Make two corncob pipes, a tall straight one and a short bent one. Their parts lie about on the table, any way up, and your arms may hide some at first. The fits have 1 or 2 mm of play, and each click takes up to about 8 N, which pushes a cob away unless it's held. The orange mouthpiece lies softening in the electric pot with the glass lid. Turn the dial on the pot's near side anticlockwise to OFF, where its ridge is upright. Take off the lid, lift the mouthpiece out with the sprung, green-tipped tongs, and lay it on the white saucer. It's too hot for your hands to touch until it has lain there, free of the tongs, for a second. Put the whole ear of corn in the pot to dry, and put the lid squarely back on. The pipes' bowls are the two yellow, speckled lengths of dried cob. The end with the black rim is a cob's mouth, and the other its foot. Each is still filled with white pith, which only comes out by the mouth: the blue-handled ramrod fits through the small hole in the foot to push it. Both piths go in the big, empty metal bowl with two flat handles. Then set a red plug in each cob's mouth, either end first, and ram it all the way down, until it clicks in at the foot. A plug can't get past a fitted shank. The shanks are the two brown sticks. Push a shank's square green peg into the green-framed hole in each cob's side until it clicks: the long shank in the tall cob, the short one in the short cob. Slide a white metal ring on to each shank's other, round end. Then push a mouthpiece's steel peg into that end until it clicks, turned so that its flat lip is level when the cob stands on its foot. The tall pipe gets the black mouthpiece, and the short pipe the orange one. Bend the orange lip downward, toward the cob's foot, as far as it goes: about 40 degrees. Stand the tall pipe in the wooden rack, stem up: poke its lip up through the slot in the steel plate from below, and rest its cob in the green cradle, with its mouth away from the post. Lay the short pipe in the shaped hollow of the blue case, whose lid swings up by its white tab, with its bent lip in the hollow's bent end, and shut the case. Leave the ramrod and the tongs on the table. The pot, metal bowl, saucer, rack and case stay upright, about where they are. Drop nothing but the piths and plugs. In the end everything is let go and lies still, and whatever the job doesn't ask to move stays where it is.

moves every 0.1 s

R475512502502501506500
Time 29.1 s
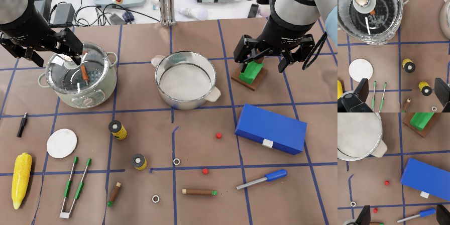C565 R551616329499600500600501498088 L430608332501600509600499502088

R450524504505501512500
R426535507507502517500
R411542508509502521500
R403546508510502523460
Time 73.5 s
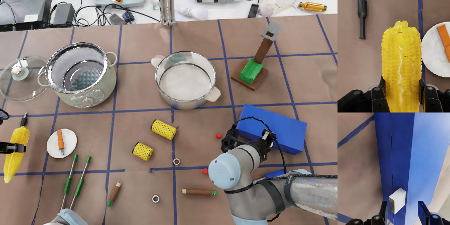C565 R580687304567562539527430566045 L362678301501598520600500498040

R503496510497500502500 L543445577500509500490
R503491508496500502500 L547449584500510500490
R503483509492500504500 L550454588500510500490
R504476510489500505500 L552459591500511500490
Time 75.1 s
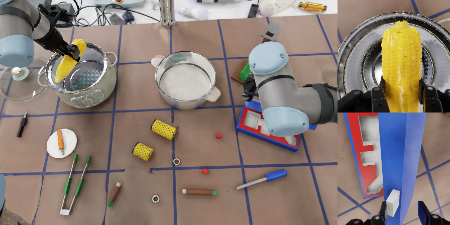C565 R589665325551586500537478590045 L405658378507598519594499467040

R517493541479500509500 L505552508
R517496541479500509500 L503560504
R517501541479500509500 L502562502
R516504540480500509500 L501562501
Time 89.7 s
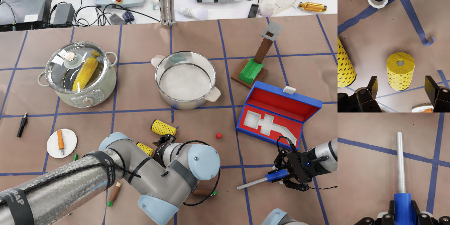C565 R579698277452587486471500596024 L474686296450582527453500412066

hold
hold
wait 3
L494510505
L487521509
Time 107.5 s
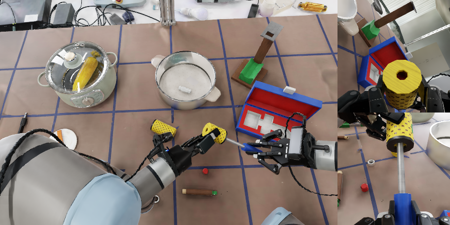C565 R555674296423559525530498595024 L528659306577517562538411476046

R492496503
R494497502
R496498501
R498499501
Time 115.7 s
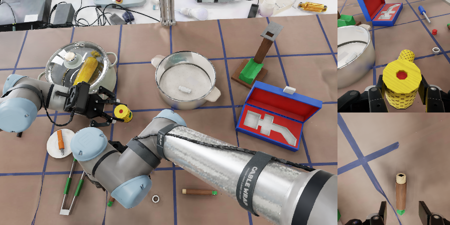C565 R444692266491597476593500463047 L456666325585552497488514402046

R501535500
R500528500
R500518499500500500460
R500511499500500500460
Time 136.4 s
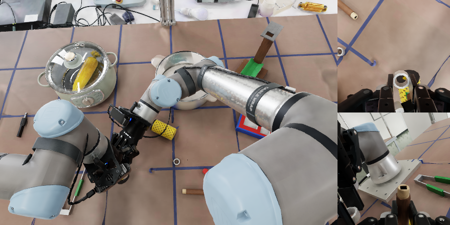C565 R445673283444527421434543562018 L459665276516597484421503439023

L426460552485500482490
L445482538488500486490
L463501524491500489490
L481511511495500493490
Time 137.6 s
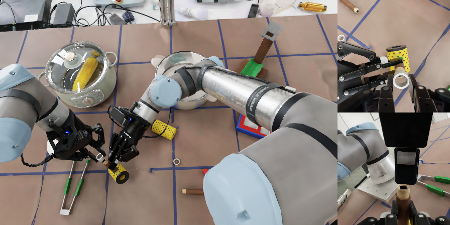C565 R445673283444527421434543562018 L441661287532590471422508438023

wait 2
L501501499
L502502498
L502504498
L502505498
L502505498
L502505498
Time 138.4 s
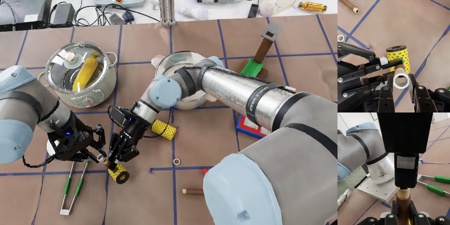C565 R445673283444527421434543562018 L441662287532590471422508438023

L502505498
L502505498
L502505498
L502504498
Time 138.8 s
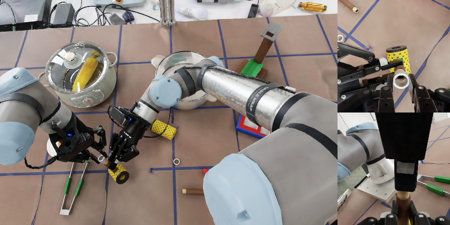C565 R445673283444527421434543562018 L442663287532590471422508438023

L502505498
L502505498
L503506498
L503507498
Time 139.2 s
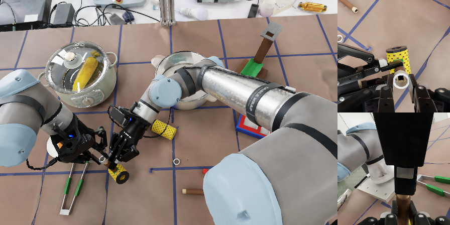C565 R445673283444527421434543562018 L442664286532590471422508438023

L503508498
L503508497
L502506498
L502504498
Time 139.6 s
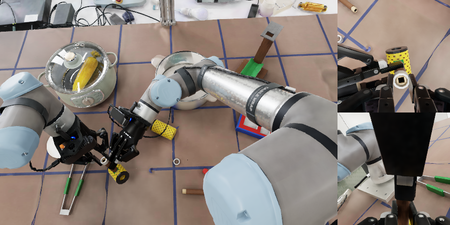C565 R445673283444527421434543562018 L443666286532590471422508438023

L501503499
L501502499
hold
hold
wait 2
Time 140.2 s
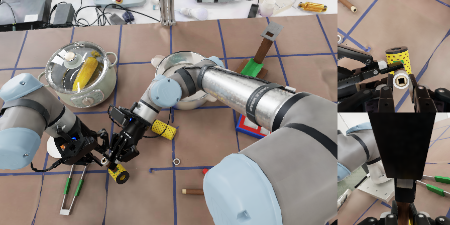C565 R445673283444527421434543562018 L443667285532590471422508438023

L500500500500500500522
L500499500500500500522
L500499500500500500522
L500499500500500500522
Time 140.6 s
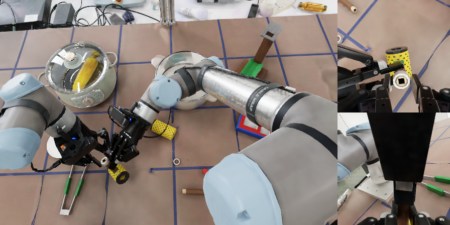C565 R445673283444527421434543562018 L443667285532590471422508438038

L500499500500500500513
L499499501
L494485505
L489471510
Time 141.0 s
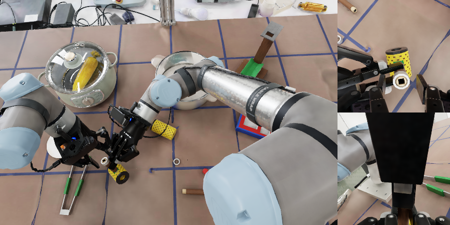C565 R445673283444527421434543562018 L443666286532590471422508438045

L471478517506502504500
L454490523510505507500
R505500510494508490490 L437509527516508511500
R510500520489517480490 L425524531520511514500
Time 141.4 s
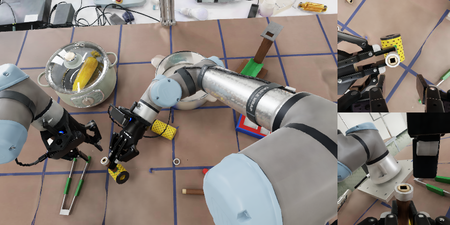C565 R445673283443527422436546562018 L434663291527593476419508442045

R515499529483526470490 L417534532522513516500
R518499535480531464490 L413539533524513518500
R520499538478535461490 L411542533524514518500
R521499539477536460490 L410542533524514519500
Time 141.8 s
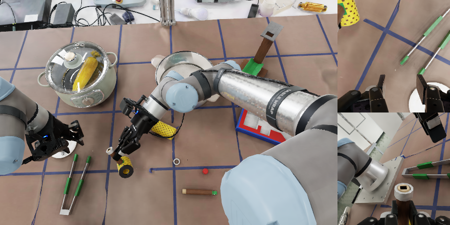C565 R449673290436532430462566565018 L416670298514599491413508451045

R521499540477537459490 L415540530523513518500
R521499540476537458490 L421537528521512516500
R520499537478535461490 L437530522517509513500
R519499535479533463490 L450523517513507510500
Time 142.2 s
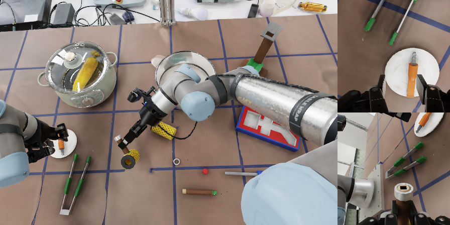C565 R454673300430545445512584553018 L395681306499599511407503462045

R516500529483527470490 L467515510508505507500
R513500523487521477490 L480510506505503504500
R509500515492514485490 L489505502502502503500
R506500509495508491490 L495503501
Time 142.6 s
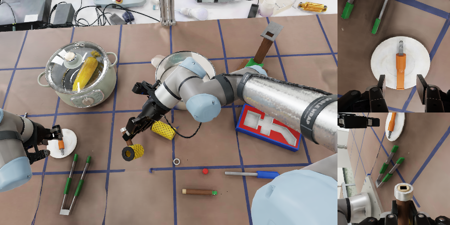C565 R457673306430553452538584539018 L389683308495599516406501465045

R503500505498505495490 L497502500
R502500502499502497490
hold
hold
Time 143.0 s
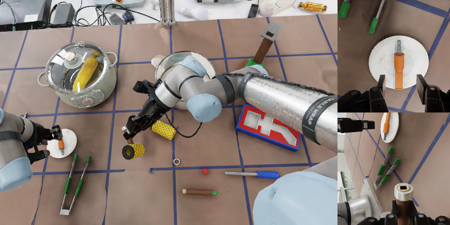C565 R458673307431556453543583536018 L388684308494598516406500466045

hold
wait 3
L501514500
L501528500
L501537500
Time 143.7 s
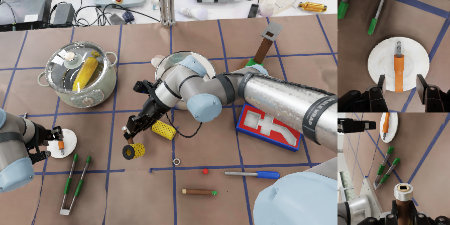C565 R458673307431556453543583536018 L388687308494598516406500466045

L501542500
L501536500
L501528500
L501519500501500499460
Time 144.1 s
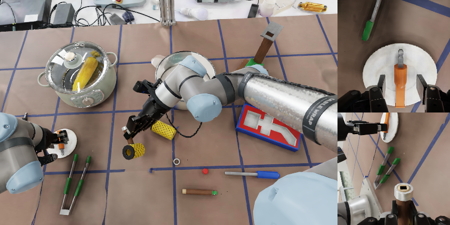C565 R458673307431556453543583536018 L388695308494598516406500466045

L501511500501500499460
L501506500501500499460
L500503500
L500501500500500500473
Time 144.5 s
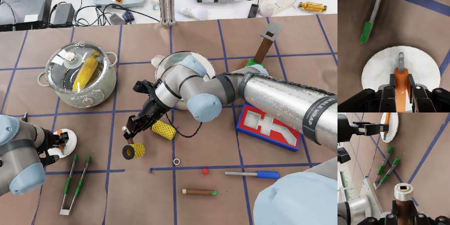C565 R458673307431556453543583536018 L388697308494598517406500466018

L500501500500500500483
L500501500500500500483
L500501500500500500483
L500486500
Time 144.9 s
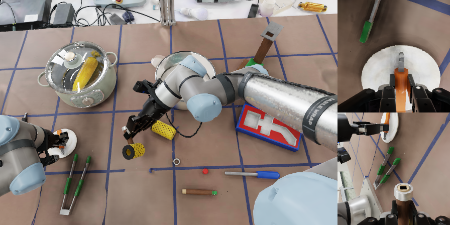C565 R458673307431556453543583536018 L388697308494598517406501466018

L500472499
L510460504501500498490
L520453510504500496490
L542455519508500491490
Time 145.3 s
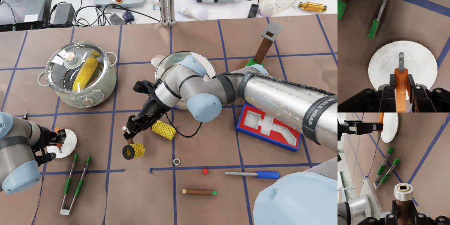C565 R458673307431556453543583536018 L390690309496598518406502466018

L561458527512501487490
L575462534514501484490
L584464538516501482490
L589465540517501481490
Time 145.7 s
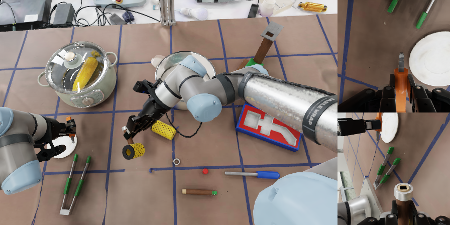C565 R458673307431556453543583536018 L406681316508596528407517467018

L591465541518501481490
L592465541518502481490
L593465541518502481490
L590467537517502481490
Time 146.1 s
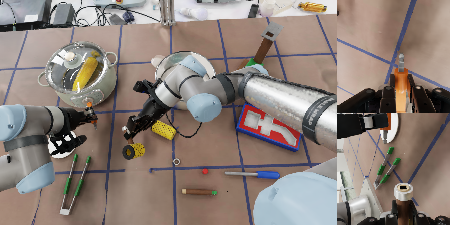C565 R458673307431556453543583536018 L425674325521589541410534472018

L587469533516502482490
L570478515512501486490
L554487500508501490490
L536494490505501494490
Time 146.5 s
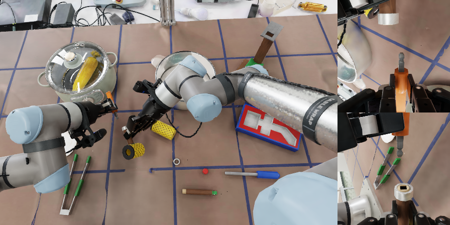C565 R458673307431556453543583536018 L445668332533580551416549478018

L523499485503500497490
L513500488
L508499492
L504499495
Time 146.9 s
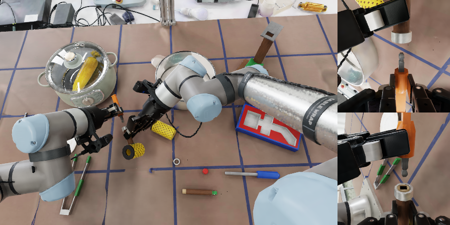C565 R458673307431556453543583536018 L450668328535578552417552479018

L502499498
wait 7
L500500499
L500500497
L500501496
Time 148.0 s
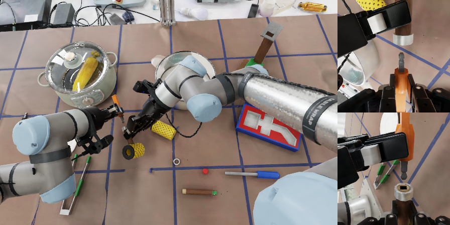C565 R458673307431556453543583536018 L450667328535577553417552479018

L501501495
L501502495
L501502495
L502501495
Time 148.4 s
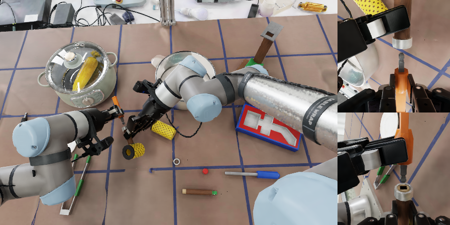C565 R458673307431556453543583536018 L451668327535577553417552479018

L502501495
L502501495
L502501496
L502501495
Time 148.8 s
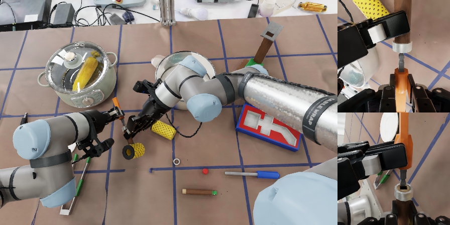C565 R458673307431556453543583536018 L451668325535577553417552479018

L502502495
L502502494
L503502493
L503502492499500500490
